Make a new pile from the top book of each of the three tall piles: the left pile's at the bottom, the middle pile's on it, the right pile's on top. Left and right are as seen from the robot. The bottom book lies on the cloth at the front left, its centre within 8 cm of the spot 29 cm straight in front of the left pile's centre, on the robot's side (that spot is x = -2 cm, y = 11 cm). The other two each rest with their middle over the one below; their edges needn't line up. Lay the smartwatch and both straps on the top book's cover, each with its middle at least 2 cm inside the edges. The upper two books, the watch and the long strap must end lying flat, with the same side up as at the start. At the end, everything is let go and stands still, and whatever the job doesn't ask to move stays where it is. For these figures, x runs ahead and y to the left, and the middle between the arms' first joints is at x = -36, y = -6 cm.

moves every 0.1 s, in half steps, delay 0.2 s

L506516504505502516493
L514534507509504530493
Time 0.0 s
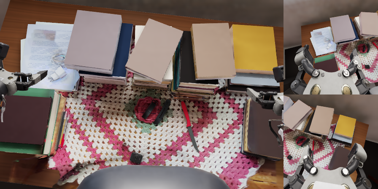C573 R594675310486561578598495521121e606686201 L423668323523555580596502471121e395680212

L528560507514510547484
L535574510519512559487e482488459
L542586508519514565479e480484465
L542590508519514567486
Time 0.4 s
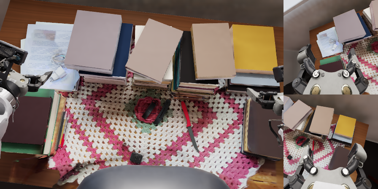C573 R594675310486561578598495521121e606686201 L425676326511551585591530470107e394680209

L544592508519514567480
L542594508517514567486
L542592508517514567488
L543588512519512567495
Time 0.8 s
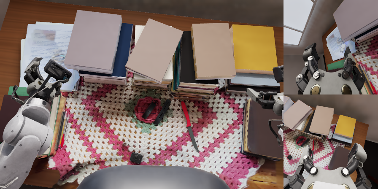C573 R594675310486561578598495521121e606686201 L430693329496537593561574473082e392678205

L539580510517512557500
L534570508514510549500
L520550509512506538500
L518542507507506528500
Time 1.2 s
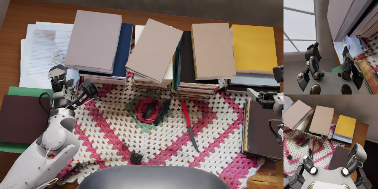C573 R594675310486561578598495521121e606686201 L436709332490519598519597483074e395680209

L508520506505504516500
L504510500
hold
hold
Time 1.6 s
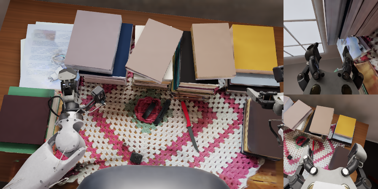C573 R594675310486561578598495521121e606686201 L438715333491513599502599487074e398682212

hold
L499506520
L498512540
L496510546500498498493
L496508544500498498493
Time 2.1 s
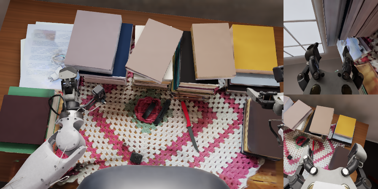C573 R594675310486561578598495521121e606686201 L438716334491513599502599487074e398683212

L496504540500500500491
L494502536500500500495
L497502520500498500465
L498500508500498500467
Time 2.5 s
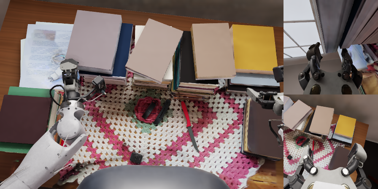C573 R594675310486561578598495521121e606686201 L437718344491513599502599487065e402684218

L500500502500500500479
L500500500500500500489
L500500500500500500489
L500498500500500500489
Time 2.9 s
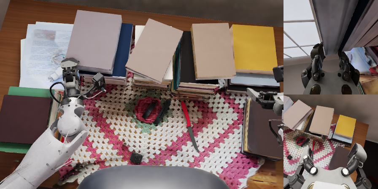C573 R594675310486561578598495521121e606686201 L437718345490513599503599487043e403685219

L499498480
L500498460
L502500446
L501498444
L501498442
L501498442
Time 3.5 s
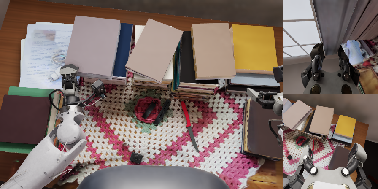C573 R594675310486561578598495521121e606686201 L437718338489513599503599487043e400684215

L504498448
L502498454
L501498474500502500522
L502498490500502500522
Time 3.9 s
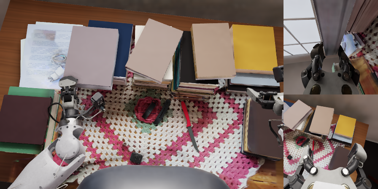C573 R594675310486561578598495521121e606686201 L437718327490513599503599487043e397682208

L500498498500500500517
hold
hold
hold
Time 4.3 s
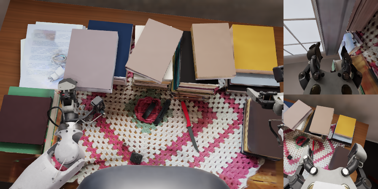C573 R594675310486561578598495521121e606686201 L437718325490513599503599487064e396681207

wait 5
L520500505506506500500
L541500512510514500500
L555504514512518501500
L557502515512518501500
L553504514510516500495
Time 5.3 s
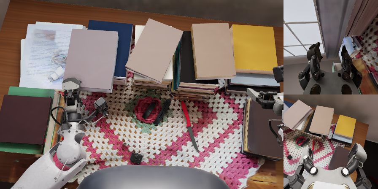C573 R594675310486561578598495521121e606686201 L442717326496508600502600492065e397682208

L547500512510514500495
L526502507506508500464
L510502504502502500467
L502500502500500500479
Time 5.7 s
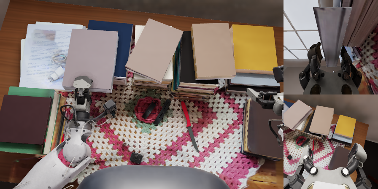C573 R594675310486561578598495521121e606686201 L451717329506501600501600499061e400684210

L502500502500500500485
L502500500500500500485
L502500500500500500485
L502480494504500500490
L501460488508500500490
L501448484512502499490
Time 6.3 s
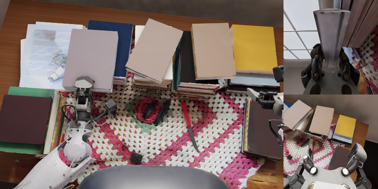C573 R594675310486561578598495521121e606686201 L452718329507500600501600500044e400684211

L501444488514502499490
L500454498512500497490
L500468504508500498490
L498476504506500498490
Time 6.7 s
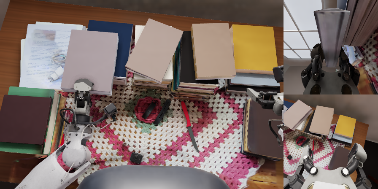C573 R594675310486561578598495521121e606686201 L453713326508497600500600503043e398683209

L498476504506500498490
L498474506506500498490
L500474506506500498490
L500482506
L500488504
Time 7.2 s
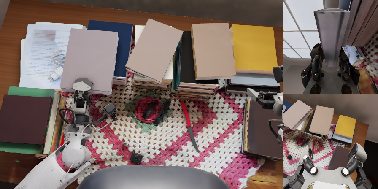C573 R594675310486561578598495521121e606686201 L452711326508496600500600504043e398683209

L500492502
L500496500
hold
hold
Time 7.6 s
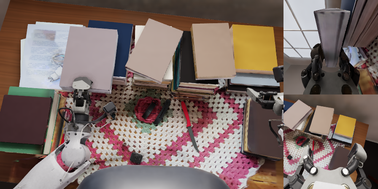C573 R594675310486561578598495521121e606686201 L452710326508494600501600506043e397682208

hold
L501498468
L501496436
L503502398496502500490
L506510374494504500490
L502510362494506500490
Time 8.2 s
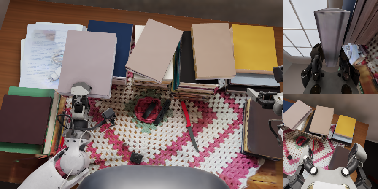C573 R594675310486561578598495521121e606686201 L452708318507493599501600507043e395680204

L498506360492506500490e450436452
L506532376482502501490e468456465
L521560387474500501490
L529592425474498501490
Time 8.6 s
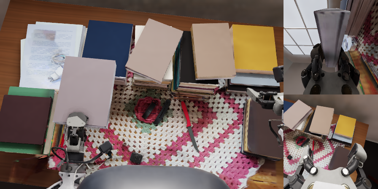C573 R594675310486561578598495521121e606686201 L451708292509496599501600504043e387672193

L532608463480496501490
L525596485486496503490
L518578491490498502490e529532515
L510556496494500500490e515520523
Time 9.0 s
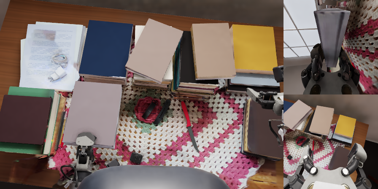C573 R594675310486561578598495521121e606686201 L456722280508509599501600491043e390673188

L506548496
L504538496
L504536494
L504524494496500502514
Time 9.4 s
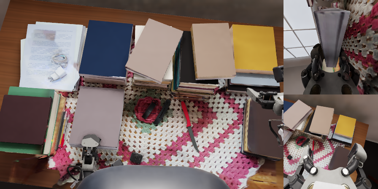C573 R594675310486561578598495521121e606686201 L458734279507513599501599487043e395678191

L504514494496500502507e497502520
L502514494488500501518e487496525
L502518494482502503512
L502520494464502504523
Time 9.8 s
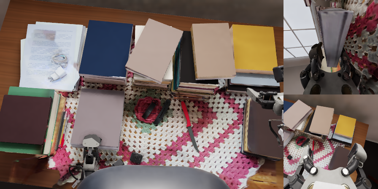C573 R594675310486561578598495521121e606686201 L458737280506514599501599486054e395679193

L502524494448500504516
L502514498450500502522
L502512498452500502515
L499510476468502501510
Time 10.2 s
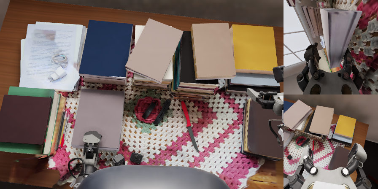C573 R594675310486561578598495521121e606686201 L458739279506539592499592461081e391676196

L498506456486502501500
L495518438490500502500
L497520436492500502500
L498522454492502502500
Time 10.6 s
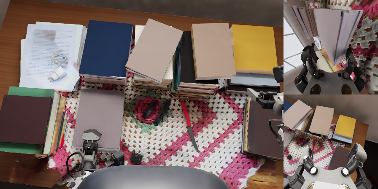C573 R594675310486561578598495521121e606686201 L458738276506553585499585447095e388673197

L499526470490502502500
L499522480492502502500
L499520480492502502500
L497520482494502502500
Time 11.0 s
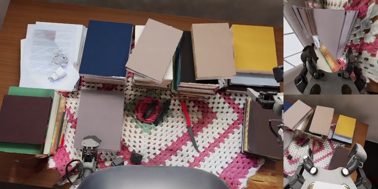C573 R594675310486561578598495521121e606686201 L458738272506553584500584446095e387672195

L497520482494502502500
L497516486494500502500
L500510490
L500506494
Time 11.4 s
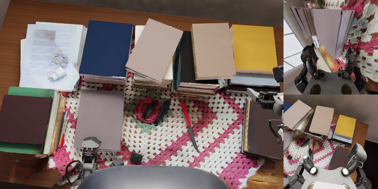C573 R594675310486561578598495521121e606686201 L458740270506555583499584445095e387672195

L500504496
hold
hold
hold
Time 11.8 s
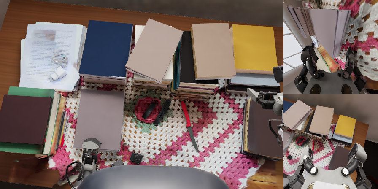C573 R594675310486561578598495521121e606686201 L458740269506556583499583444095e387671195

L504470506500502500495
L509442512500506500495
L524420545508514496487
L535412574512520495489
L541424602520524493484
L543440618526526491489
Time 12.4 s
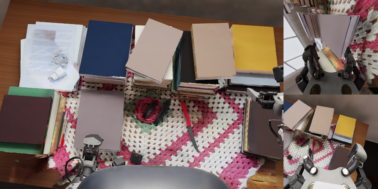C573 R594675310486561578598495521121e606686201 L462730274513555583495583445084e385669198

L540460622530524493484
L540464624532524493489
L542466622530524493491
L540462624530524493500
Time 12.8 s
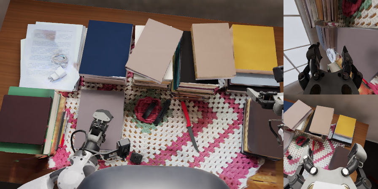C573 R594675310486561578598495521121e606686201 L472720297532539586492592462065e385671208

L539462614526522493500
L533464605522520495500
L526470583518516495500
L517476565514512497500
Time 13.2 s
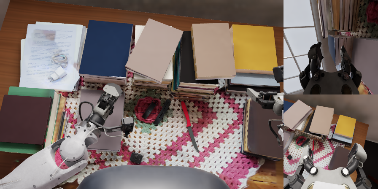C573 R594675310486561578598495521121e606686201 L481714320550521584493598480059e391675219

L510488534508506500500
L501494514
hold
hold
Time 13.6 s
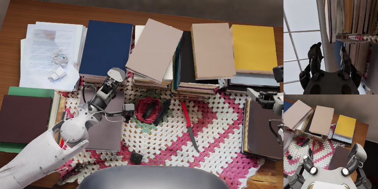C573 R594675310486561578598495521121e606686201 L484710331556513582493599489059e395676226

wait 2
L513504519
L526510539
L530508543500500498494
L526504541500500498494
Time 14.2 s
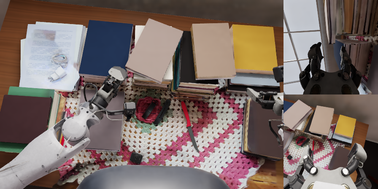C573 R594675310486561578598495521121e606686201 L485711332556513582493599489059e396677227

L524504537500500500492
L522504535500500500495
L513504519500500500465
L504500508500500500467
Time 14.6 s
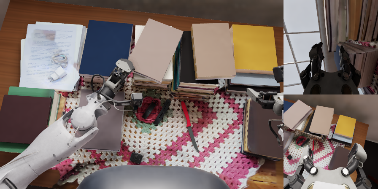C573 R594675310486561578598495521121e606686201 L491712341556512582494599489050e403680233

L500500500500500500479
L500498500500500500491
L500500500500500500491
L500498500500500500491
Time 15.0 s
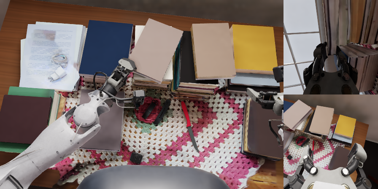C573 R594675310486561578598495521121e606686201 L492713343556513582494599489026e405680234

L491498478
L480498455
L473502441
L471502437
L473500441
L476500447
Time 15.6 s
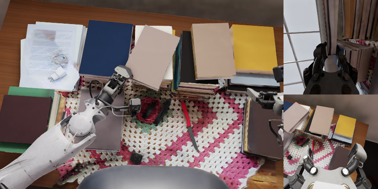C573 R594675310486561578598495521121e606686201 L488712334556512582494599489026e399679229

L487500471500500500525
L496500490500500500525
L500498500500500500518
hold
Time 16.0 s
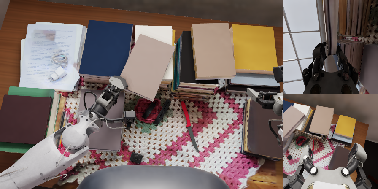C573 R594675310486561578598495521121e606686201 L485713326556513582494599489039e394676223

hold
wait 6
L518500499504494498500
L540500500510488496500
L560504493510488494500
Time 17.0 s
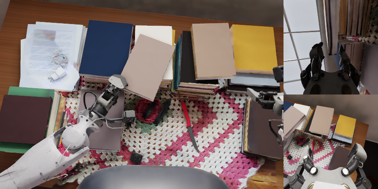C573 R594675310486561578598495521121e606686201 L485712326555512582494599490049e395677224

L562506493510488494500
L554502496508488494494
L550504496506490494494
L530502497504494496464
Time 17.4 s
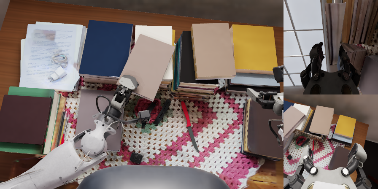C573 R594675310486561578598495521121e606686201 L495712326547503588498600497049e404684224

L512504495502500500467
L500502498500500500479
L502500500500500500487
L502500500500500500487
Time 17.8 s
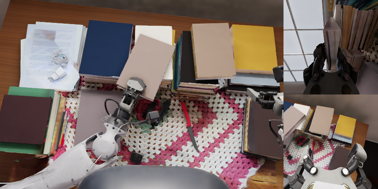C573 R594675310486561578598495521121e606686201 L499712326544500590500600499025e410687224

L502502500500500500487
L498484492504500498490
L495466486508500496490
L495456486510500496490
L498452490512500493490
L498468494508500496490
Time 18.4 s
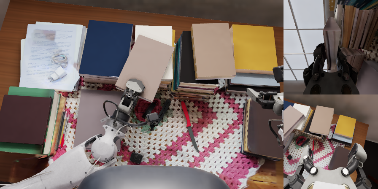C573 R594675310486561578598495521121e606686201 L499710324544498590501600501025e409687223

L498482500
L500488502
L500488502
L500488502
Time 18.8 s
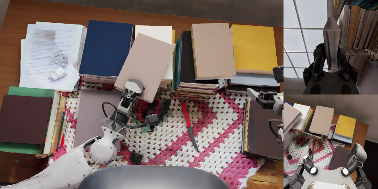C573 R594675310486561578598495521121e606686201 L498706323544495590503600504025e408687222

L500488502
L500490502
L500494502
L500496502
hold
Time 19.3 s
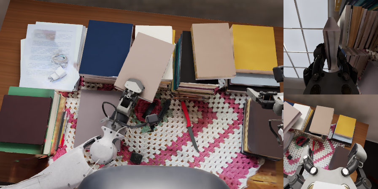C573 R594675310486561578598495521121e606686201 L498705323544494590503600505025e408687222

hold
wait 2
L475504477500494500490
L450506454498488500490
L421516426498478500490
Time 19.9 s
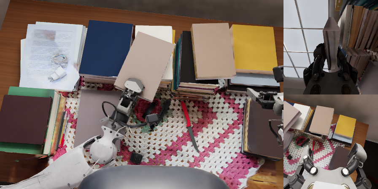C573 R594675310486561578598495521121e606686201 L497704323543493590503600506025e407686221

L404514408502470498490
L401524398504472496490
L405528396504476496490e456470446
L415554400492484502490e450460460
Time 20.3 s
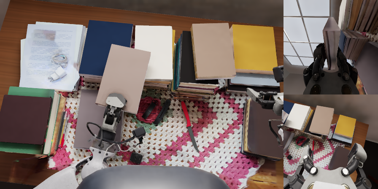C573 R594675310486561578598495521121e606686201 L480705308526490596504599509025e399683210

L428574403482494507490
L449586426474498507490
L466588447468500507490
L483572469474498505490
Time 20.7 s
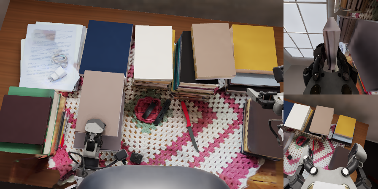C573 R594675310486561578598495521121e606686201 L465713291516493598503600507025e391677202

L489558480482496505490
L498544490490496502490e508510510
L500536494494498502490e509510514
L502520498498500502514
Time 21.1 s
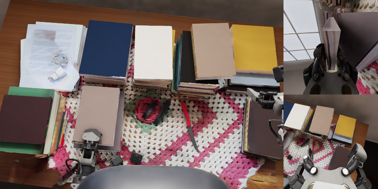C573 R594675310486561578598495521121e606686201 L459728284513511598500599489025e390675199

L500512498500500502510
L500510496490500502523
L500508496482500503516
L500500496466500504531
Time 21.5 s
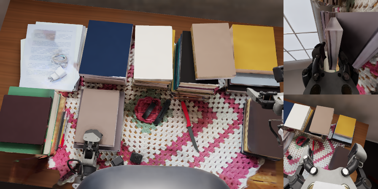C573 R594675310486561578598495521121e606686201 L460732284513513598500599487038e390676201

L498500494452500506523
L500490496452502504532
L502490498454502504521e477472529
L499492482470500503515
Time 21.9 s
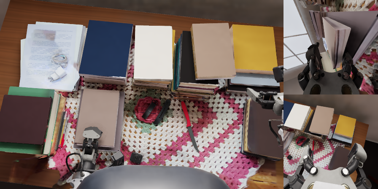C573 R594675310486561578598495521121e606686201 L459732282511539591496592461074e386671203

L496492464486500503506
L494508446492502502500
L493512444
L494516460494502502500
